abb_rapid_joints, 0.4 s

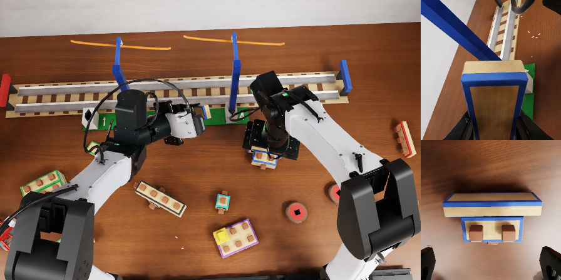R joints 20 107 79 -61 0 35, 327 -130 82, 2 2 -100, -27 -96 -3, 82. L joints -13 98 50 18 39 60, 404 42 150, 50 -78 -39, -79 -21 -58, 31. Camera 29 22 899, 37 -1 -93, -4 -100 0
T_ROB_R: MoveAbsJ [20.0,106.7,79.3,-61.2,-0.5,35.0], vmax, fine, tool0;
T_ROB_R: g_MoveTo 82.0;
T_ROB_L: MoveAbsJ [-13.4,98.2,49.7,17.9,39.1,60.1], vmax, fine, tool0;
T_ROB_L: g_MoveTo 30.9;

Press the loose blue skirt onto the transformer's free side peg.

T_ROB_R: MoveAbsJ [20.4,108.0,77.7,-61.4,0.3,34.0], vmax, fine, tool0;
T_ROB_R: g_MoveTo 82.7;
T_ROB_L: g_MoveTo 0.0;
